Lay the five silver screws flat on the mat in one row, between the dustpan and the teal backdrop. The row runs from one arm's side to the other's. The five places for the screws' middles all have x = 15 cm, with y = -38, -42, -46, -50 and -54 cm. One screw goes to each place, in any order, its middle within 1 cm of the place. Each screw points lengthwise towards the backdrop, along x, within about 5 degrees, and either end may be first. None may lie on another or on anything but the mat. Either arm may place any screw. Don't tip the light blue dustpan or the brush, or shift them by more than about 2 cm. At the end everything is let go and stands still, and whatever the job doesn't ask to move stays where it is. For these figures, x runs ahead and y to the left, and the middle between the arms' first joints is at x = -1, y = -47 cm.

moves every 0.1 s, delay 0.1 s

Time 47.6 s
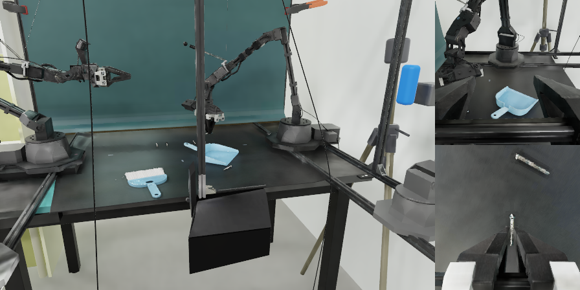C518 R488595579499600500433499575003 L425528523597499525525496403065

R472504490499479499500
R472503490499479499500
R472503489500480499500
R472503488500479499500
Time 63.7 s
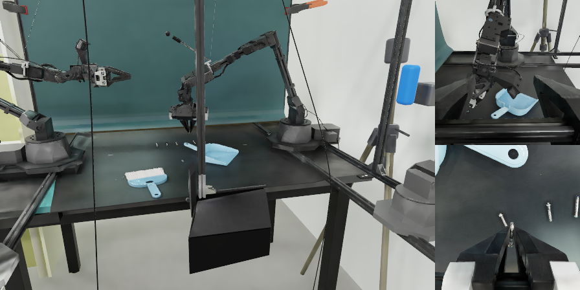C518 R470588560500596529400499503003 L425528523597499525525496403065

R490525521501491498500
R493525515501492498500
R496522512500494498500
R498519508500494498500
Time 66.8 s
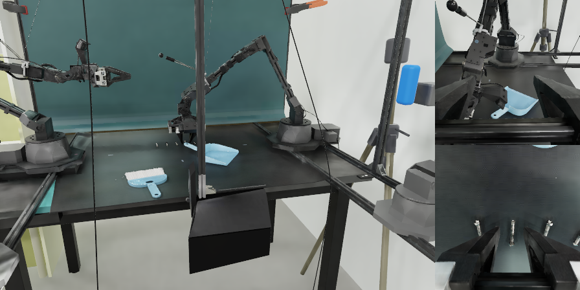C518 R466604569494596528403501476026 L425528523597499525525496403065

R495466500
R492459500495501503500
R491457499489501501500
R490458500486501500500
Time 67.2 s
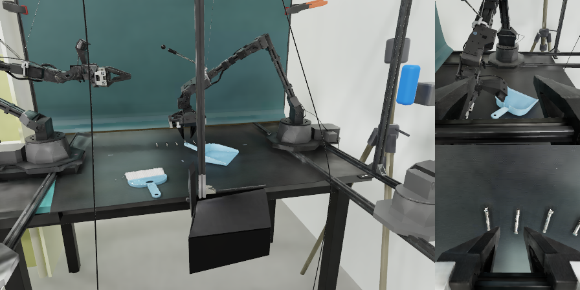C518 R467596569497597525403504475026 L425528523597499525525496403065

R490458500484502500500
R488458498484502500500
R486458497484501500500
R488468497490501501500
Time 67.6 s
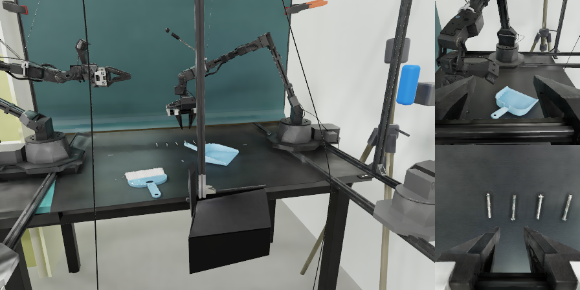C518 R466586569502600507403503476026 L425528523597499525525496403065

R491481498495501502500
R494491498
R495492497
R495494497
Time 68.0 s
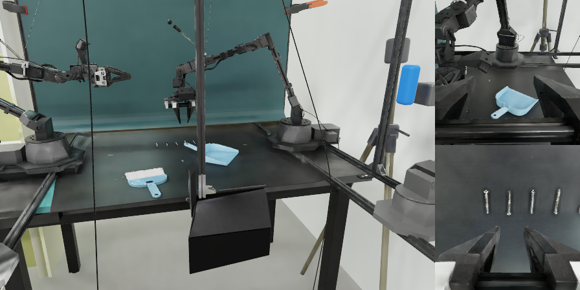C518 R464581569502600500403502477026 L425528523597499525525496403065

R495493498
R496495498
R498496498
R499498500
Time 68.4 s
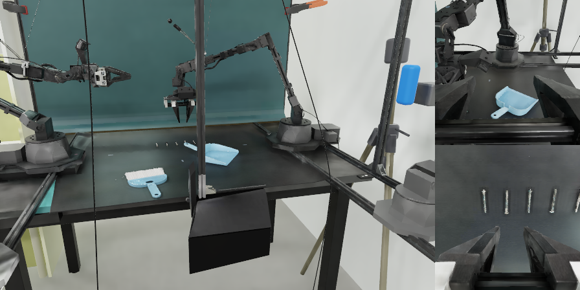C518 R463580569501600500403501477026 L425528523597499525525496403065

R499498499
R499497500
R499498499
R499498499
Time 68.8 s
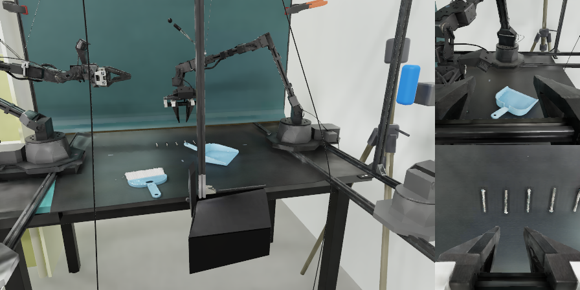C518 R463580569501600500403501477026 L425528523597499525525496403065

hold
hold
hold
hold
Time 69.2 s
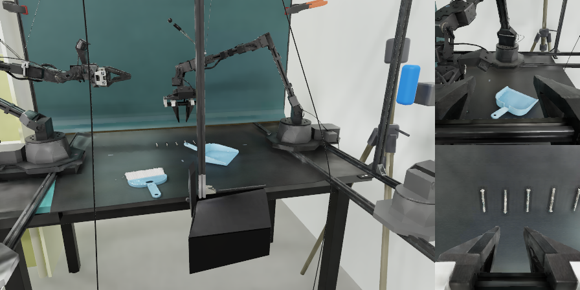C518 R463580569501600500403501477026 L425528523597499525525496403065

hold
hold
hold
hold
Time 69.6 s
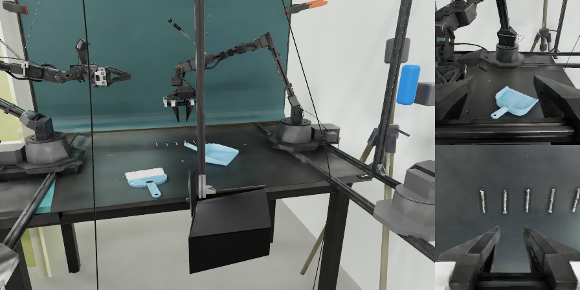C518 R463580569501600500403501477026 L425528523597499525525496403065

done
